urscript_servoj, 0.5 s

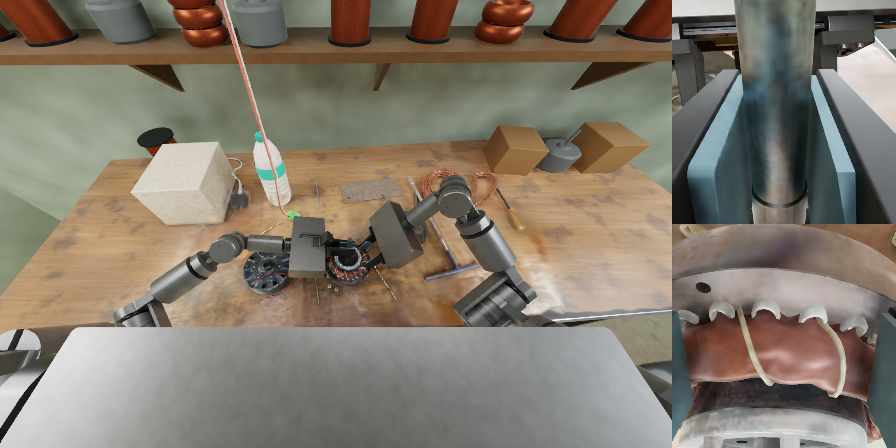R joints 137 -99 52 85 53 -102 -42, 362 -85 76, -11 54 -84, -98 -22 -1, 51. L joints -105 -84 145 -103 -65 40 47, 353 -29 133, 4 -98 -18, -100 -4 0, 13. Torso joints 229. Base. Head 0 54. Camera 77 1 633, 58 1 -82, 0 -100 -1
servoj([2.3893, -1.7297, 0.9089, 1.4876, 0.9229, -1.7868, -0.7337]) # right
rq_move(96) # right
servoj([-1.8343, -1.4705, 2.5365, -1.8041, -1.1259, 0.6911, 0.8126]) # left
rq_move(216) # left
set_torso([0.229])
set_base([0.000, 0.000, 0.0000])
set_head([0.0000, 0.9480])

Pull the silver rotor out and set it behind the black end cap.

rq_move(97) # right
servoj([-1.9108, -1.5036, 2.5267, -1.9812, -0.9432, 0.8219, 0.4967]) # left
rq_move(255) # left
set_base([0.000, 0.000, 0.0005])
